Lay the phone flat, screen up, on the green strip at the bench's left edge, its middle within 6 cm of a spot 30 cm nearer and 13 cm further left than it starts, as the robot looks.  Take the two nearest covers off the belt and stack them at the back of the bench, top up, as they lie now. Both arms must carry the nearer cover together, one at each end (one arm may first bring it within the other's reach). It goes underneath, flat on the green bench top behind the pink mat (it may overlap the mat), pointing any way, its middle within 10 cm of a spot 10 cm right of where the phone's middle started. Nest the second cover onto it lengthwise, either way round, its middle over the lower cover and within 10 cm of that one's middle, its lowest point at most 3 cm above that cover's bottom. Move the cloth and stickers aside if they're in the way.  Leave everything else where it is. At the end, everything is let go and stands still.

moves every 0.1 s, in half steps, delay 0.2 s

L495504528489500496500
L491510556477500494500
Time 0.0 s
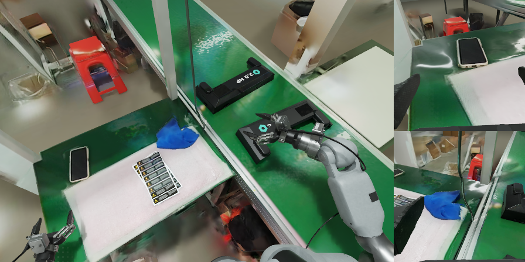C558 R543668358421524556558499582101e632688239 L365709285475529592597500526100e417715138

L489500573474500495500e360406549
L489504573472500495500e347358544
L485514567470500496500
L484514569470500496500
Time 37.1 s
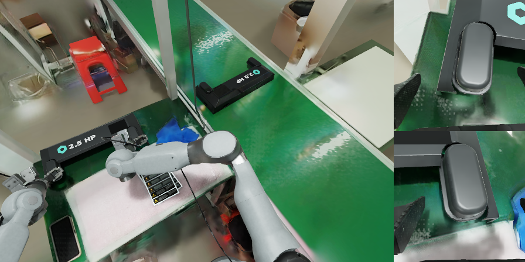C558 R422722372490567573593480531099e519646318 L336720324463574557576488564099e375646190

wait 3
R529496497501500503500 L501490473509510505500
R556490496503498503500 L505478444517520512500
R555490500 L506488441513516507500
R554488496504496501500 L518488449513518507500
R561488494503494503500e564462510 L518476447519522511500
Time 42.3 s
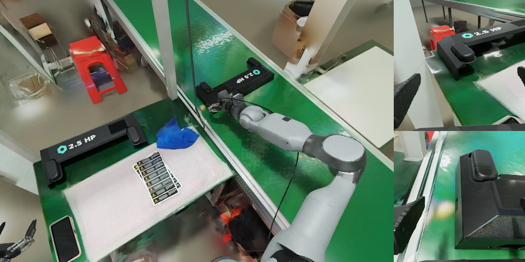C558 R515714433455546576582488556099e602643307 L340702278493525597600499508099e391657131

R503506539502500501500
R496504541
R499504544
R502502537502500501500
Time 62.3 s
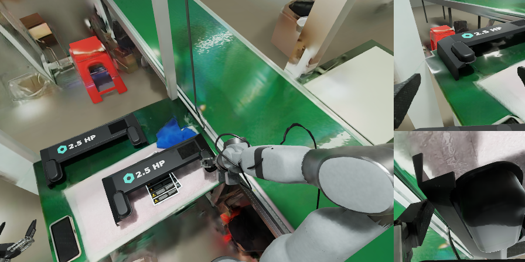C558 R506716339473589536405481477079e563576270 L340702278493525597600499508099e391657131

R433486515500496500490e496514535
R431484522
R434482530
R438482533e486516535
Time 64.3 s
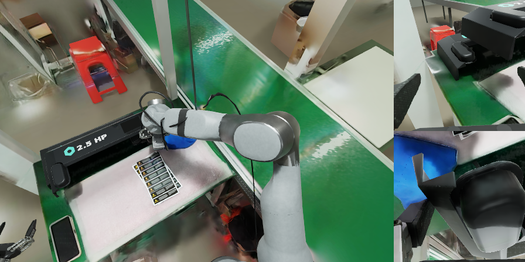C558 R443707368473590535405481475079e533599301 L340702278493525597600499508099e391657131

R439502540e467560535
R442510539
R450516535
R460518529
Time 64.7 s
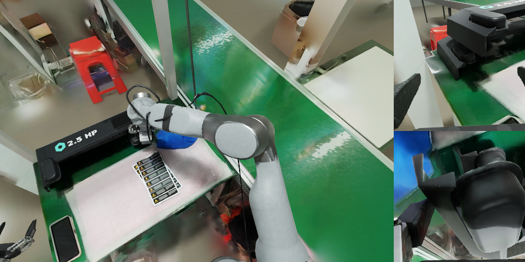C558 R431708375473590534405481473079e525609306 L340702278493525597600499508099e391657131

R470514525e483550524
R478506520e498544525
R483508513
R487508512
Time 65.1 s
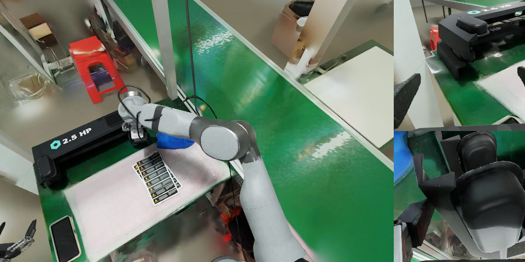C558 R424711379473590535405482473079e518617308 L340702278493525597600499508099e391657131

R489508513
R490508509e501530515
R492506510e507530517
R491508507
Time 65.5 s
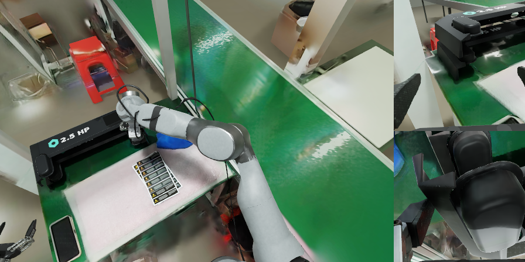C558 R421713381473590535405483473079e516622310 L340702278493525597600499508099e391657131

R492506510
R497504509
R501502504e507514509
R502498505e509510510
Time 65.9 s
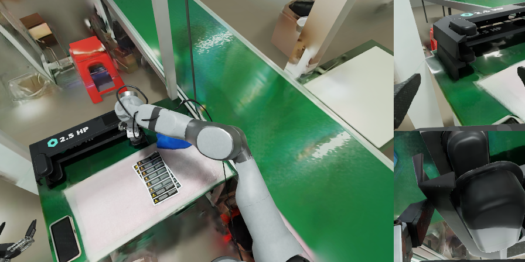C558 R419715381473590535405481473079e516626312 L340702278493525597600499508099e391657131

R503500503
R505498504
R505498504
R505498504
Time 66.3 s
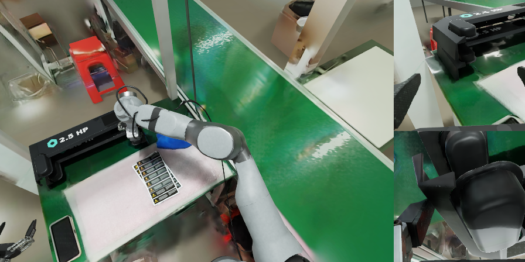C558 R419715382473590535405481473079e516627312 L340702278493525597600499508099e391657131

R505498504
R505498504
R505498504
R503500503
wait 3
R499512502503502503490
R498524506507504505490
R500532500
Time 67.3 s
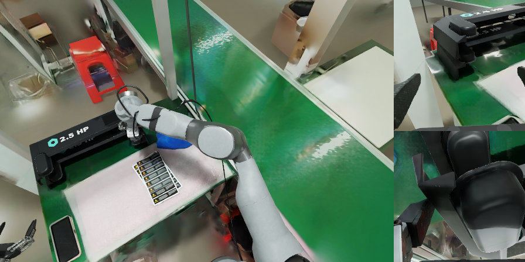C558 R419715382472589536405481474079e516628313 L340702278493525597600499508099e391657131

R501532496
R501524498500500500490e511524512
R501516503e512524513
R499518496
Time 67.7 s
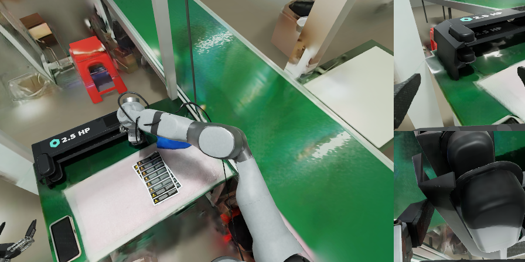C558 R419720383472588539405481474079e517629314 L340702278493525597600499508099e391657131

R497516497
R499514497
R498510499
R498510499e507518509
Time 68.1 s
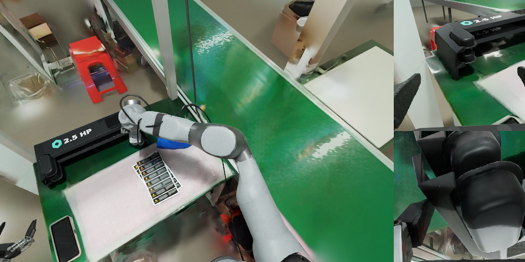C558 R419723383472588538405480475079e518633315 L340702278493525597600499508099e391657131

R498508499e507518509
R499506497
hold
hold
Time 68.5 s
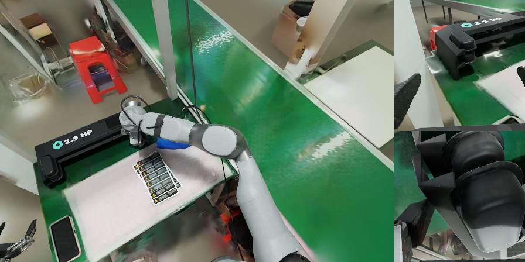C558 R419724383471588538405480475079e519635316 L340702278493525597600499508099e391657131

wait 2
R501504498
R501510498502502501490
R501512496
R500514494
R501512496e508516507
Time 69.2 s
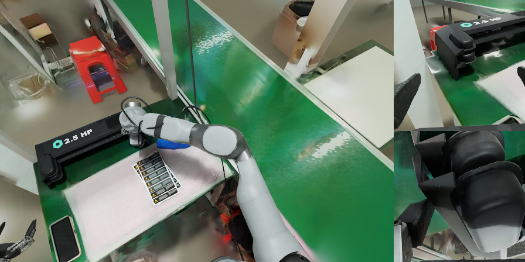C558 R419725382471587539405480476079e519636317 L340702278493525597600499508099e391657131

R501508498e510516508
R499506496499500502521
R499502497500500500521
R505492493500500500519
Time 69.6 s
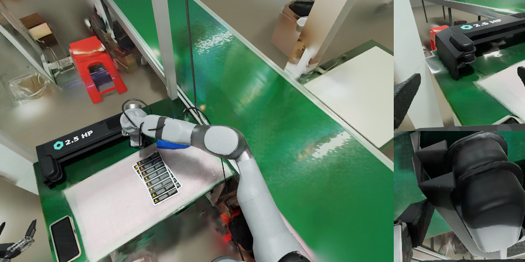C558 R419726383470587539405479476087e521637317 L340702278493525597600499508099e391657131

R513488486501500498507
R516474478
R518464472
R519452469e530478504
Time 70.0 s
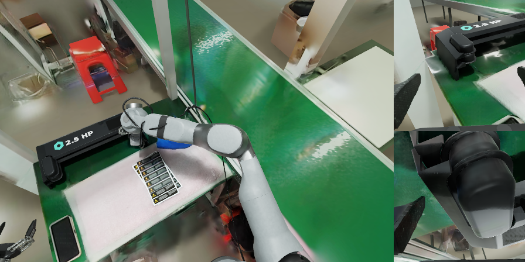C558 R420721381470586540405478476099e523635318 L340702278493525597600499508099e391657131

R522444467e533478503
R520444467
R520446467
R517464474
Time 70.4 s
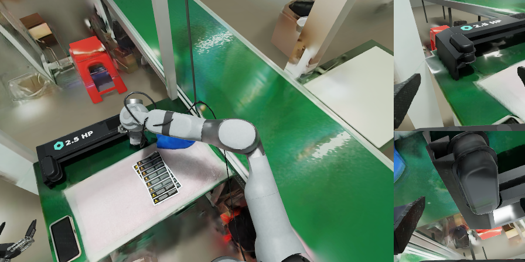C558 R424707376470586540405478476099e530629318 L340702278493525597600499508099e391657131

R513478481
R508498488
R506506494
R508512496
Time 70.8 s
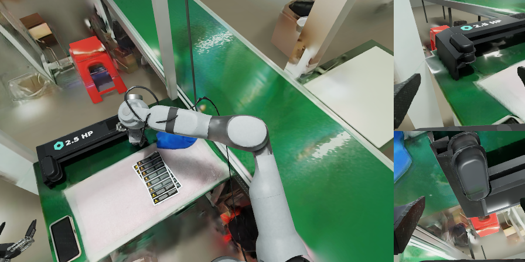C558 R425702373469586540406478476099e533625317 L340702278493525597600499508099e391657131

R508512496
R508512496
R506510496
R503508497
R503506499
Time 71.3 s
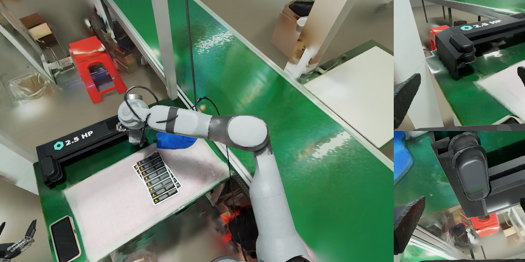C558 R425702373470587540405479476099e533625317 L340702278493525597600499508099e391657131

R503506499
R503506499
R503506499
R502504501
R502504501
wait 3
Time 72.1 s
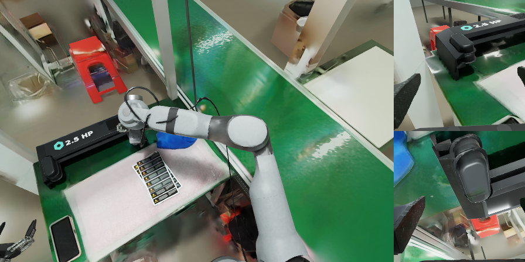C558 R426703373470587540405479476099e533625317 L340702278493525597600499508099e391657131

hold
hold
hold
hold
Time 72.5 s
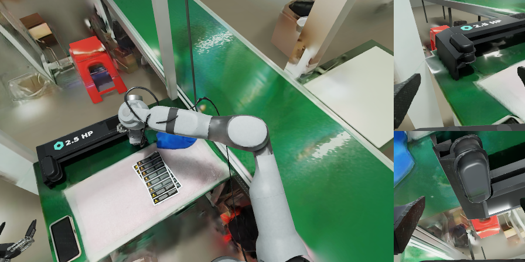C558 R426703373470587540405479476099e533625317 L340702278493525597600499508099e391657131

hold
hold
hold
hold
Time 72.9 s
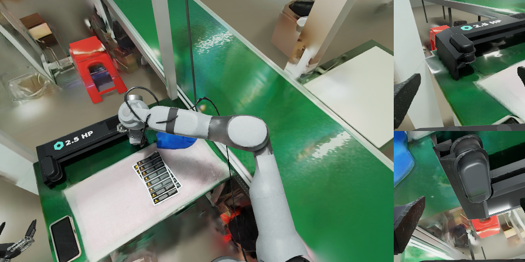C558 R426703373471587540405479476099e533625317 L340702278493525597600499508099e391657131

hold
hold
hold
hold
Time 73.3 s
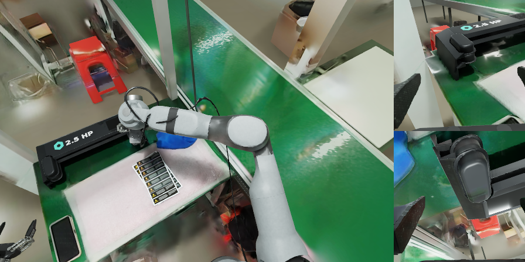C558 R426703373471587540405479476099e533625317 L340702278493525597600499508099e391657131

done
